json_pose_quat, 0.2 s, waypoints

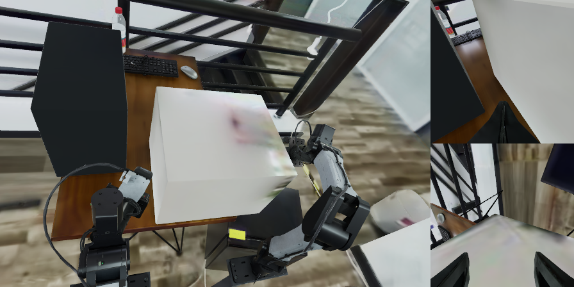R 361 -373 180, 64 4 -77, -77 6 -64, 60. L 229 170 233, 88 -37 -29, -42 -89 -16, 0. Camera -114 206 846, 57 -35 -75, -20 -94 28
{"right": {"position": [0.361, -0.373, 0.180], "rotation": [0.262, -0.650, 0.678, -0.220], "gripper": 0.060}, "left": {"position": [0.229, 0.170, 0.233], "rotation": [0.067, 0.772, -0.221, 0.593], "gripper": 0.000}}

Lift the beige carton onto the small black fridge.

{"right": {"position": [0.384, -0.372, 0.174], "rotation": [0.261, -0.650, 0.677, -0.225]}, "left": {"position": [0.292, 0.151, 0.257], "rotation": [0.208, 0.702, -0.191, 0.654]}}
